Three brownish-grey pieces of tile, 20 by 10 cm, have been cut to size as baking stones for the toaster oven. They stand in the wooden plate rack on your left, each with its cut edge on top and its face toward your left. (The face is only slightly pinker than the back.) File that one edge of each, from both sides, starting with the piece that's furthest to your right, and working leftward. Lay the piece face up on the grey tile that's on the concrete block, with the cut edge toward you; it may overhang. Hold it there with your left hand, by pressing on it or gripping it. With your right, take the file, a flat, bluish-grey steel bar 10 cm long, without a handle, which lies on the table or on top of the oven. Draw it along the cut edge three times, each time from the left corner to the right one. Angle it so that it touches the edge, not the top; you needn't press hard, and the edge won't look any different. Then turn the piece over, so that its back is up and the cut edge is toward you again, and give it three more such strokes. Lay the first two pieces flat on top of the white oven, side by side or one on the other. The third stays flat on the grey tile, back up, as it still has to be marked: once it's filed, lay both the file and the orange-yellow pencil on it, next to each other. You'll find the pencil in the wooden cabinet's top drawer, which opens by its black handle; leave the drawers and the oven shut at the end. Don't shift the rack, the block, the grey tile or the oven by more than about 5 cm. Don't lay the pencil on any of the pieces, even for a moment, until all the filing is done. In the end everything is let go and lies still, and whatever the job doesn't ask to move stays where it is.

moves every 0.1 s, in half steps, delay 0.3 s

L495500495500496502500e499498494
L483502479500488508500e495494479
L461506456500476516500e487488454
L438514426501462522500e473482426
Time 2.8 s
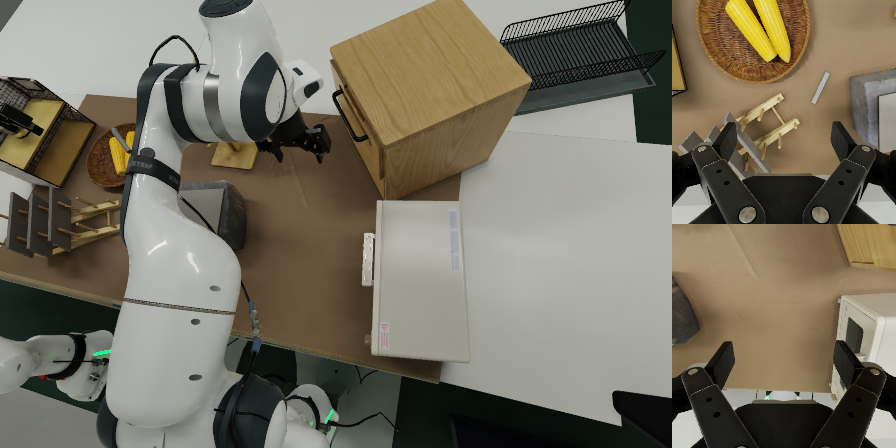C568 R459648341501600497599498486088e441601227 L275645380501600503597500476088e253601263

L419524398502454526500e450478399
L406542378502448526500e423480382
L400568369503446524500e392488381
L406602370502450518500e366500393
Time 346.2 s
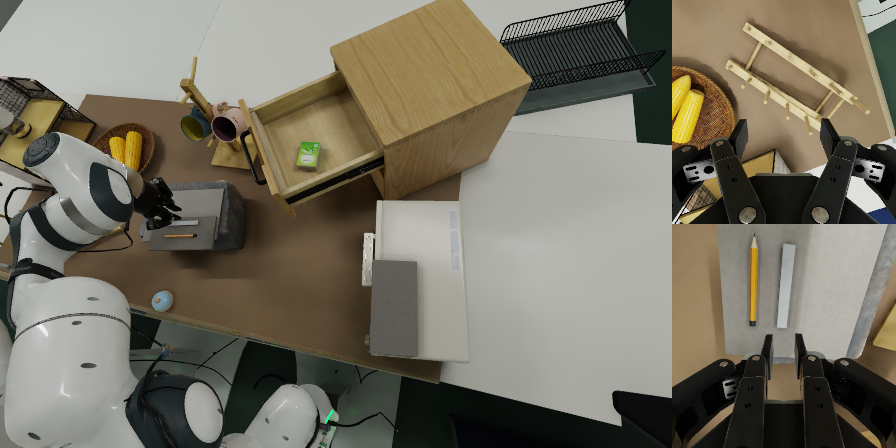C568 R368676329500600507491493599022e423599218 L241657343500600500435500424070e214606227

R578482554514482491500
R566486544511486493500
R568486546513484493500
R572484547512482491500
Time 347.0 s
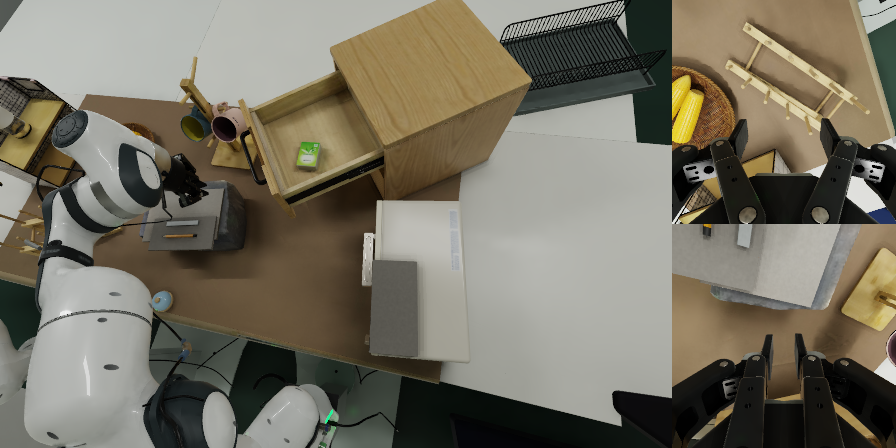C568 R388670342504598518475484595022e427598218 L241657343500600500435500424070e214606227

R579486549512484491500
R587488549510488491500
R593492546506492492500
R570498535505494495500
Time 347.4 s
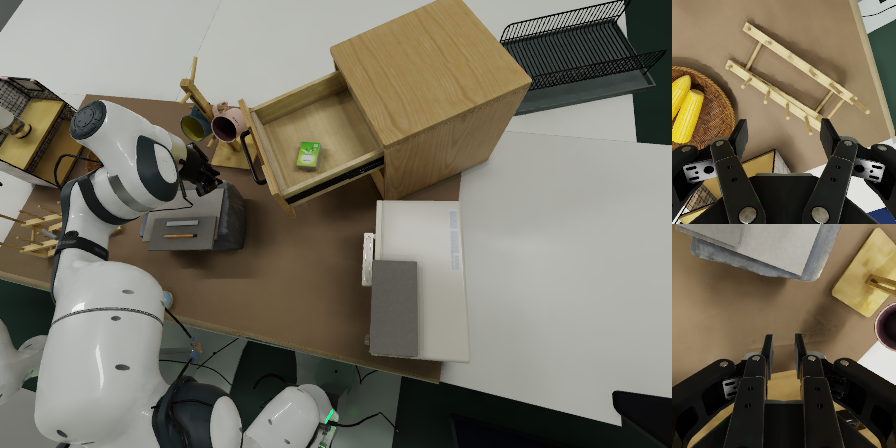C568 R398668348505597523468480592022e429598218 L241657343500600500435500424070e214606227

R561500533503496495500
R555502532
R565504540
R579504547
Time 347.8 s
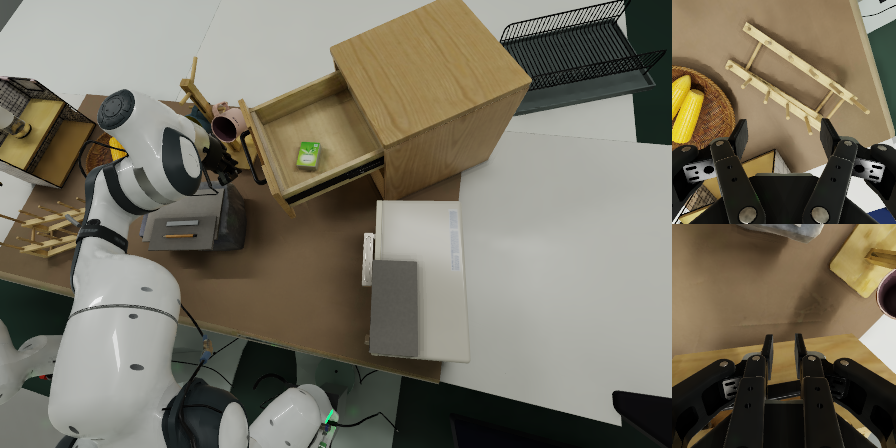C568 R411666353506596526463478590022e431598219 L241657343500600500435500424070e214606227

R571504547
R584504552
R593504556
R593504556
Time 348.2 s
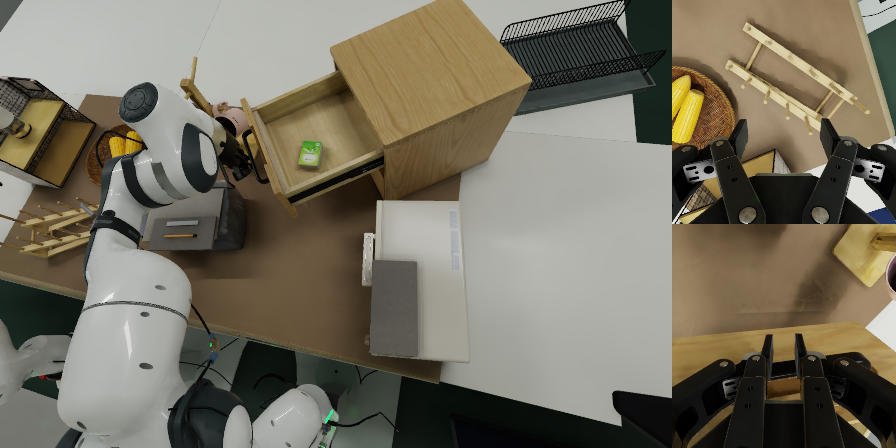C568 R421666356505596526462478590022e432598220 L241657343500600500435500424070e214606227

R598504559501504496500
R602504560501504496500
R596504558501502494500
R600504559501502494500
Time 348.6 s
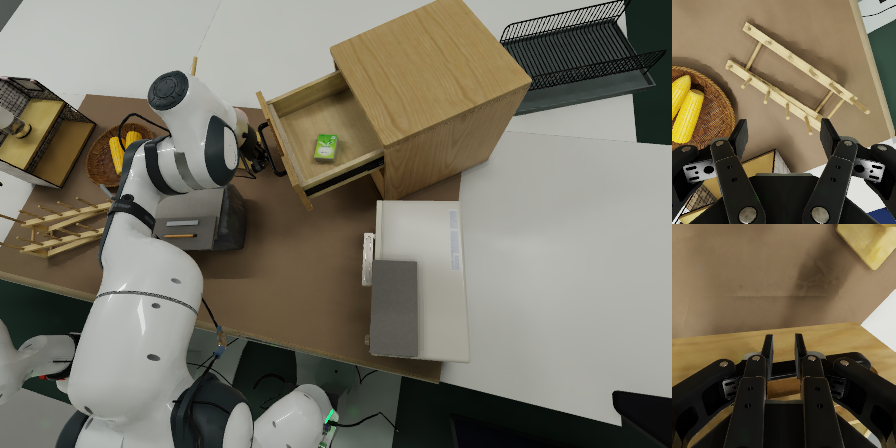C568 R430666360505596526462477590022e431599223 L241657343500600500435500424070e214606227

R600504559501502494500
R593502556501502494500
R598502557499502494500
R599502557499502494500
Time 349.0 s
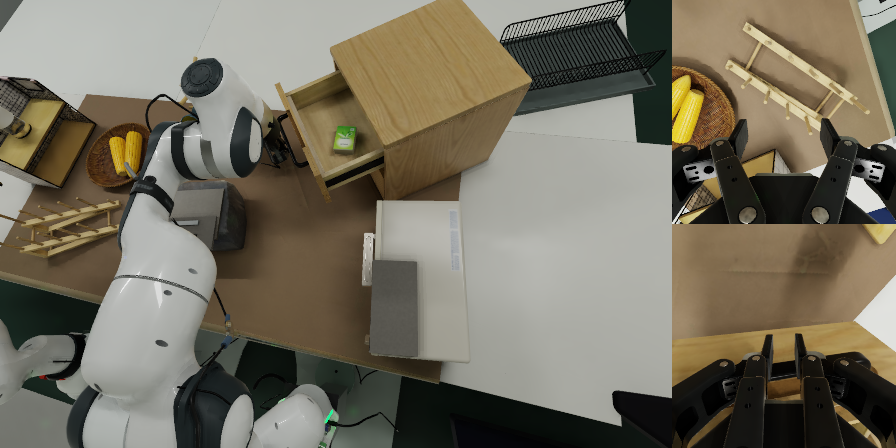C568 R443666365504596527462476590022e431601227 L241657343500600500435500424070e214606227

R595502554497502495500
R599504555497502495500
R597504554497502495500
R592504552497502495500
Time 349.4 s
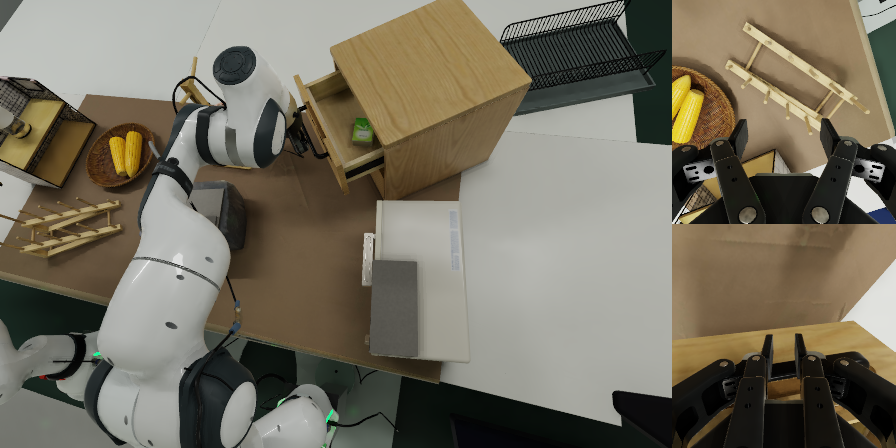C568 R455666371505596528462476589022e431603233 L241657343500600500435500424070e214606227

R570504543
R560504539
R551504535
R544504531
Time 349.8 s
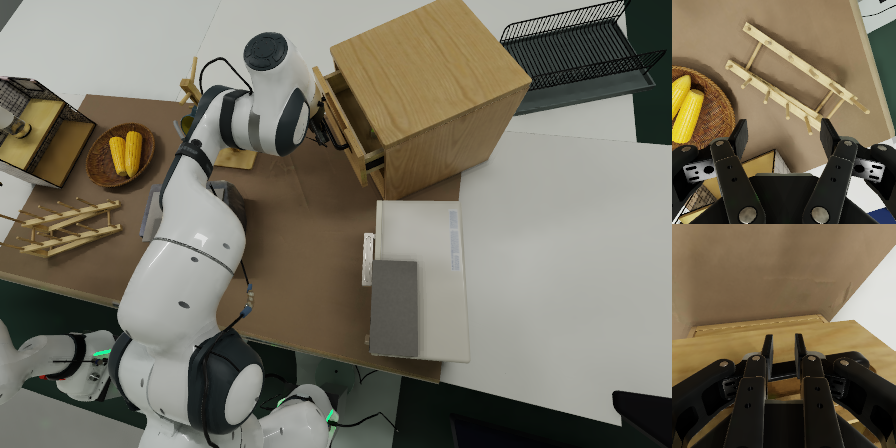C568 R467666375506596528463476590022e432607240 L241657343500600500435500424070e214606227

R542504531
R539506528
R535506527
R528506524
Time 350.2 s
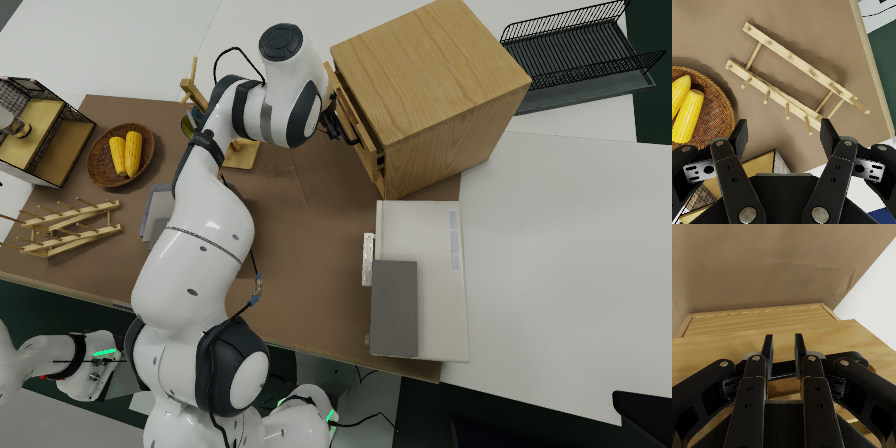C568 R474666378507596528462477590022e433610245 L241657343500600500435500424070e214606227

R526506523
R526506523
R530508522
R532508521
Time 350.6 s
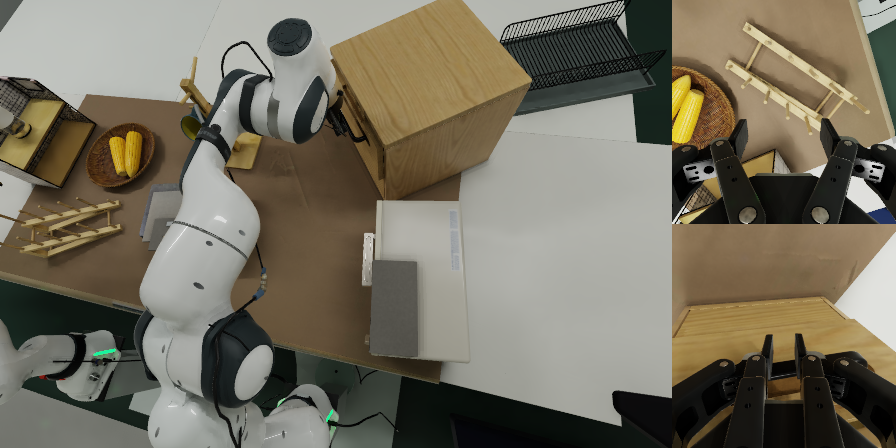C568 R477666380507596528462477590022e434612247 L241657343500600500435500424070e214606227

R527508520
R521508518
R518508514
R518508514
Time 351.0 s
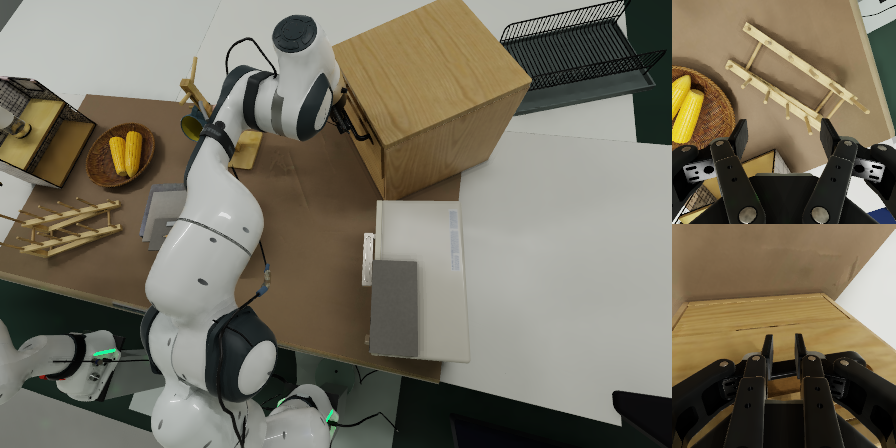C568 R479666381507596528462477590022e435613249 L241657343500600500435500424070e214606227

R518508514
R518508514
R518508514
R517506512
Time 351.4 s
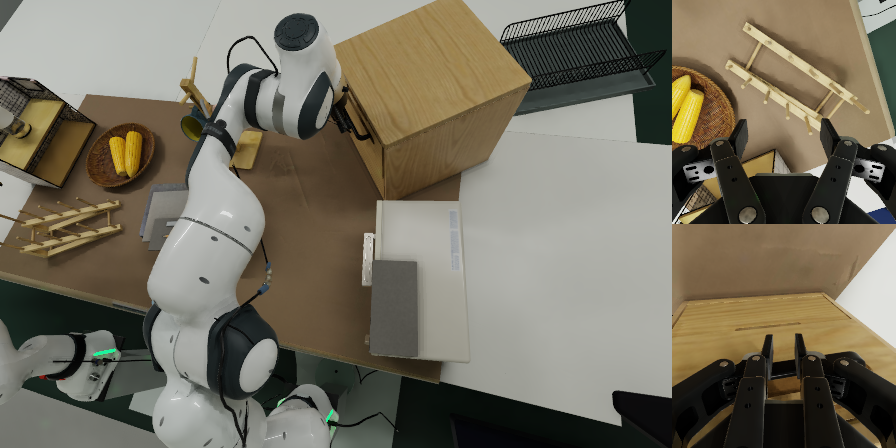C568 R479666381507596527462477590022e435614250 L241657343500600500435500424070e214606227

R519502510
R518498506
R520498506
R519496504
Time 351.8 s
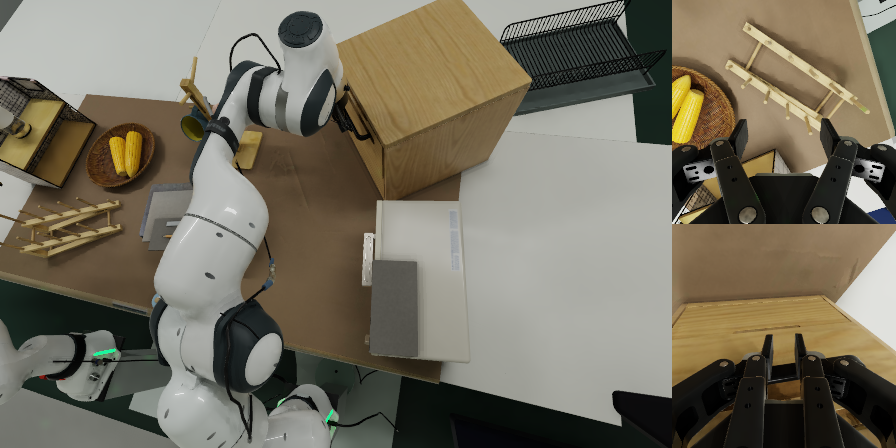C568 R479667382505596526462478590022e436615251 L241657343500600500435500424070e214606227

R519496504
R519496504
R519496504
R519496504
R519496504
R519496504
R492496494503502497538
R463496482503502497538
R451494476503502497538
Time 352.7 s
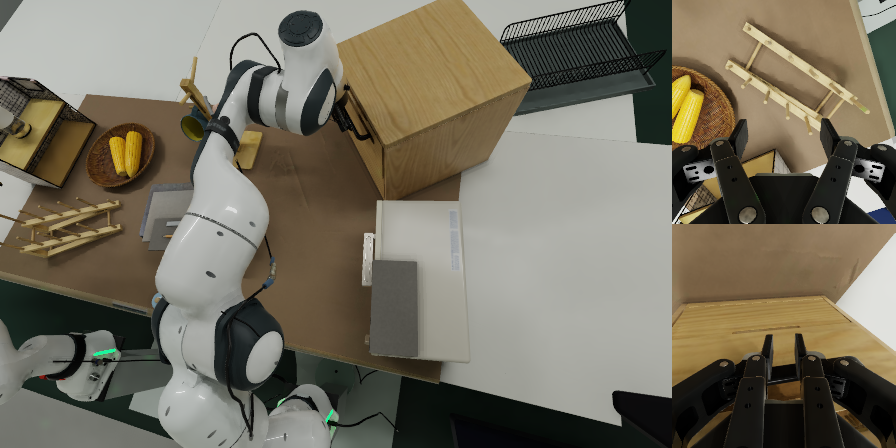C568 R479667382505596526462478590022e436615252 L241657343500600500435500424070e214606227

R430484457501502498525
R413476436500502500511
R416474429
R417468417
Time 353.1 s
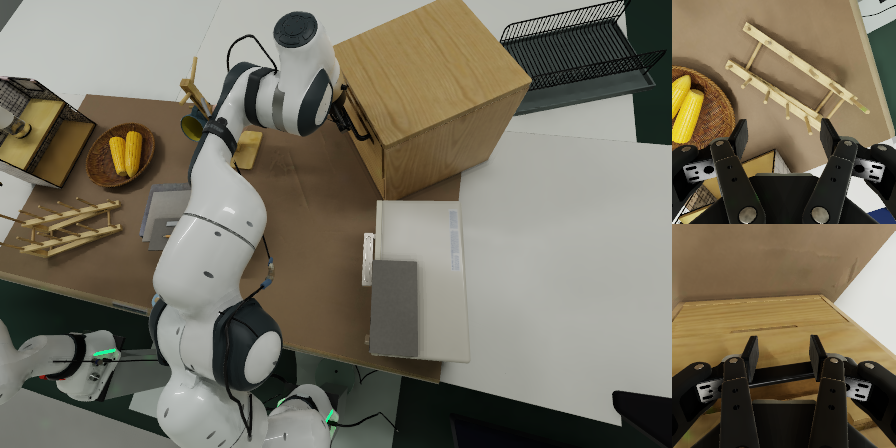C568 R478667383507596527461478590055e436615251 L241657343500600500435500424070e214606227

R424468411
R430472412501502506500
R444486427501502506500
R448492434501500506500
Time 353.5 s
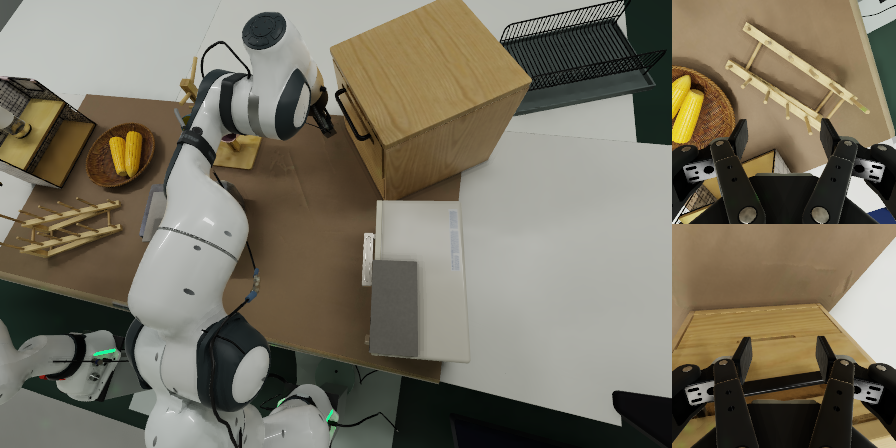C568 R469662378509596526461479590060e433610244 L241657343500600500435500424070e214606227

R453498439
R452500443
R453500447
R454502453
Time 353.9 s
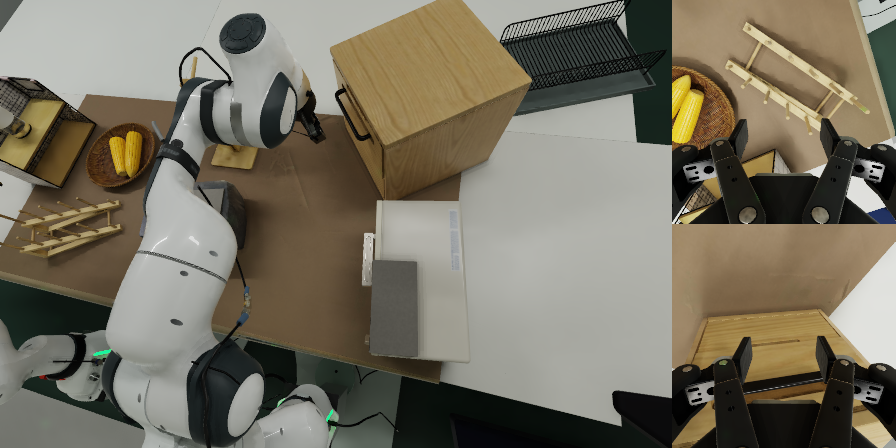C568 R464656371509596527461479590060e433605236 L241657343500600500435500424070e214606227

R459504454
R459504456
R459506458
R459506458
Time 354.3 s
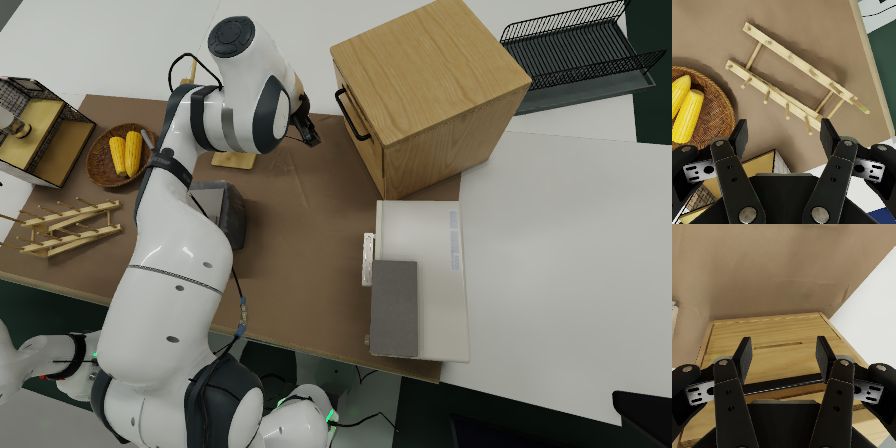C568 R462654367509596527461478590060e434602232 L241657343500600500435500424070e214606227

R462508462
R465510465
R468514468
R468514470
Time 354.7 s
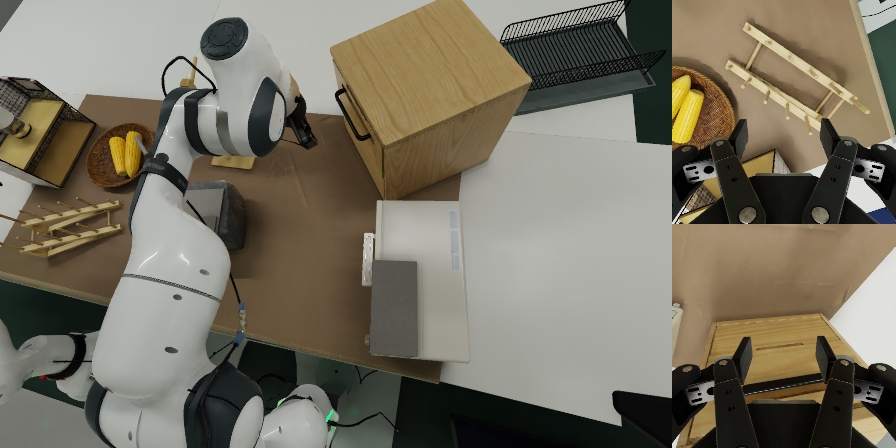C568 R460653365509596527462478590060e434601229 L241657343500600500435500424070e214606227

R469516472
R473516473
R484518475
R495520481
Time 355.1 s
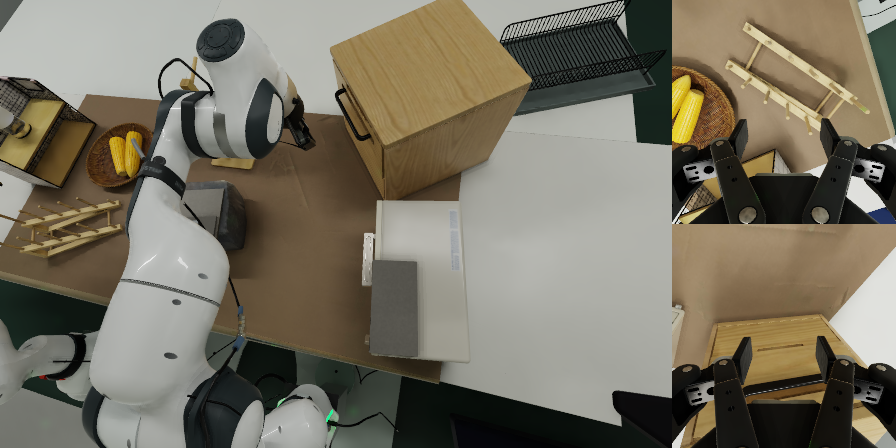C568 R459652365509596528462478590060e434601228 L241657343500600500435500424070e214606227

R503518487
R505514495
R504506501
R501502504
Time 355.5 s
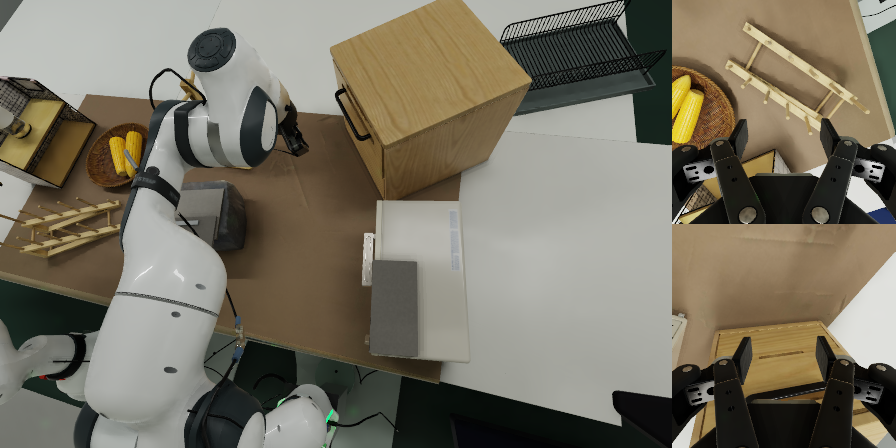C568 R456653362507596528462477589060e435599224 L241657343500600500435500424070e214606227

R499498506
R501498506
R501498506
R503498505
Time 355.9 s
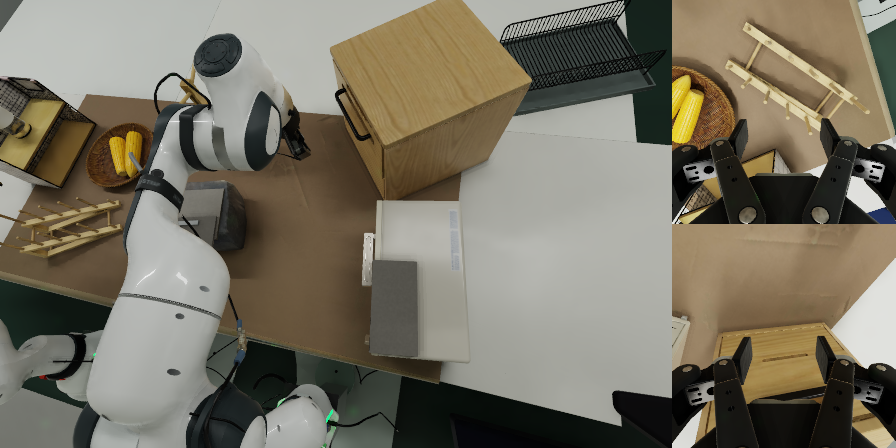C568 R456655361507596527462477590060e436599224 L241657343500600500435500424070e214606227

R503498505
R503498505
R503498505
R501498506
R501498506
R501500504
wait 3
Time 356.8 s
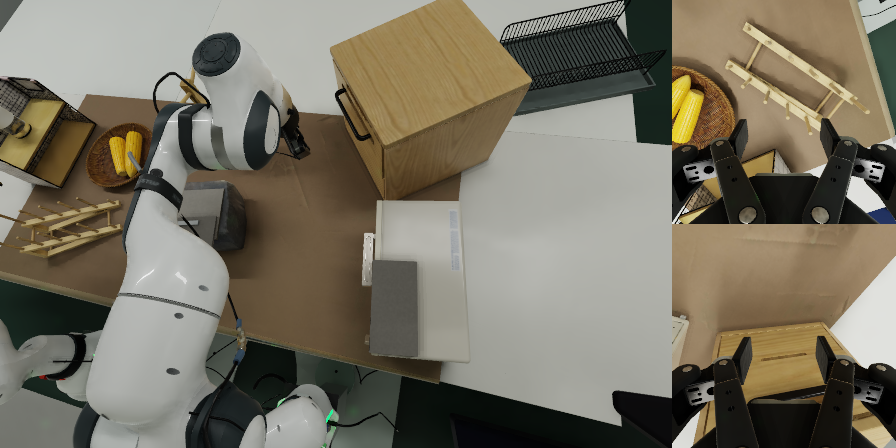C568 R456654361507596527462477590060e435599224 L241657343500600500435500424070e214606227

hold
hold
hold
hold
